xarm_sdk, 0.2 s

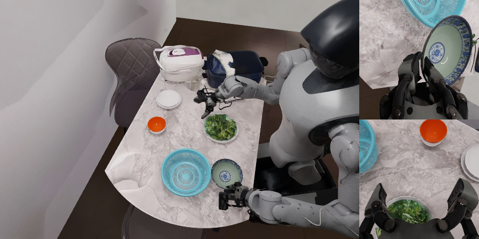R 451 -237 188, 79 13 -60, 17 -99 1, 121. L 377 218 155, 35 -55 -76, -10 -82 56, 3. Camera 644 505 1158, -7 -58 -81, -99 12 0
right.set_servo_cartesian([451.0, -237.1, 188.2, 179.4, -53.3, 10.1])
right.set_gripper_position(850)
left.set_servo_cartesian([377.0, 217.8, 154.7, 143.6, -20.2, 7.2])
left.set_gripper_position(23)

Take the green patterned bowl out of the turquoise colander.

left.set_servo_cartesian([352.4, 229.8, 137.3, 144.5, -19.2, 7.5])
left.set_gripper_position(0)
